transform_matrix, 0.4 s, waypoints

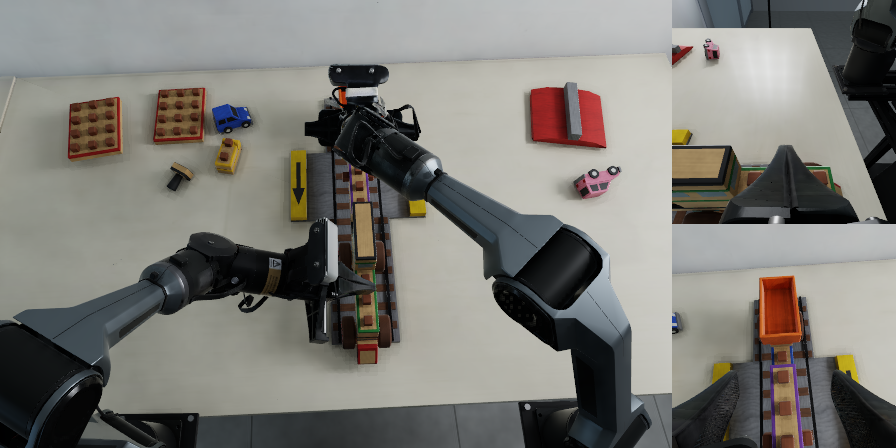R 470 -16 165, 66 -3 -75, -6 -100 -1, 76. L 199 -10 152, -1 -89 -46, -100 2 -1, 0. Camera -25 34 827, 43 -1 -90, -3 -100 0
right matrix: 0.749 -0.057 0.660 0.470 -0.051 -0.998 -0.028 -0.016 0.661 -0.013 -0.751 0.165; gripper: 0.076
left matrix: -0.022 -1.000 -0.012 0.199 -0.462 0.021 -0.887 -0.010 0.887 -0.014 -0.462 0.152; gripper: 0.000

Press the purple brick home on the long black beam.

right matrix: 0.855 -0.039 0.516 0.412 -0.030 -0.999 -0.025 -0.018 0.517 0.006 -0.856 0.160; gripper: 0.077
left matrix: -0.015 -1.000 -0.020 0.194 -0.452 0.025 -0.892 -0.012 0.892 -0.004 -0.452 0.136
